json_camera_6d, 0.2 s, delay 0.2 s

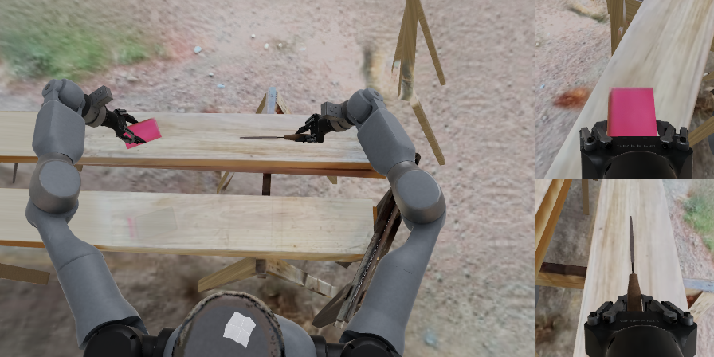R 97 -137 1336, -58 19 79, 1 -97 24, 22. L -420 -153 1341, 42 19 89, 40 84 -37, 75. Camera 1185, 1 -40 -92
{"right": {"position": [0.097, -0.137, 1.336], "rotation": [-0.814, -0.142, -0.563, 0.007, -0.972, 0.235], "gripper": 0.022}, "left": {"position": [-0.420, -0.153, 1.341], "rotation": [0.816, -0.506, -0.279, 0.396, 0.841, -0.368], "gripper": 0.075}}

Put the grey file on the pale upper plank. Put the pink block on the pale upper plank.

{"right": {"position": [0.096, -0.138, 1.337], "rotation": [-0.815, -0.147, -0.560, 0.015, -0.972, 0.234], "gripper": 0.046}, "left": {"position": [-0.419, -0.152, 1.342], "rotation": [0.817, -0.503, -0.282, 0.393, 0.843, -0.366], "gripper": 0.100}}
